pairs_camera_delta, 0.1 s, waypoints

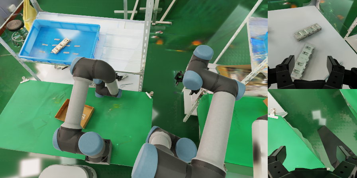R 291 -1 889, -1 53 85, 71 60 -37, 85. L -143 -128 1465, 51 -17 84, 81 42 -40, 56. Camera 1311, 3 -51 -86

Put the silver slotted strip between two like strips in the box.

R: position x=+0 y=+0 z=+0 | L: position x=+13 y=-9 z=+27 rotation rx=-0.4 ry=-4.1 rz=+7.2 grip=-1
